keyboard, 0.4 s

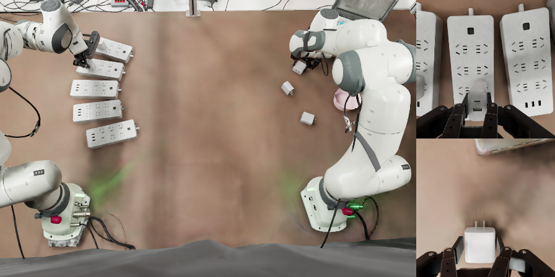R 468 1190 805, 0 100 0, 82 0 -57, 58. L -547 1137 780, 0 100 -1, -18 -1 -98, 29. Camera 1210, 1 94 34, 100 -1 0

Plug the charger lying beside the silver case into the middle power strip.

R> f1 x49 L> f5 x29
